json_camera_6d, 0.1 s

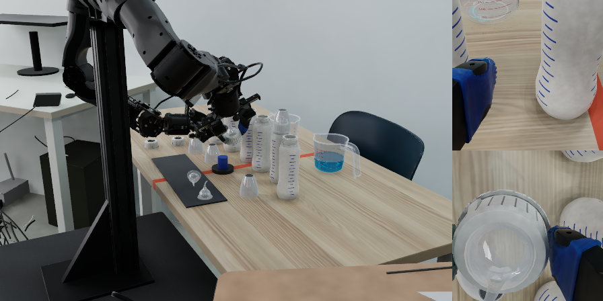R 16 -36 1198, 15 63 76, 85 -48 23, 38. L -16 -68 1363, 94 1 35, 33 33 -89, 56. Camera 508, 0 -94 -34
{"right": {"position": [0.016, -0.036, 1.198], "rotation": [-0.506, -0.617, 0.603, 0.850, -0.475, 0.227], "gripper": 0.038}, "left": {"position": [-0.016, -0.068, 1.363], "rotation": [0.123, -0.946, -0.301, 0.330, 0.325, -0.886], "gripper": 0.056}}

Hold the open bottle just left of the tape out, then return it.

{"right": {"position": [0.005, -0.055, 1.174], "rotation": [-0.794, -0.462, 0.395, 0.601, -0.694, 0.397], "gripper": 0.021}, "left": {"position": [-0.013, -0.069, 1.360], "rotation": [0.116, -0.946, -0.304, 0.323, 0.325, -0.889], "gripper": 0.056}}
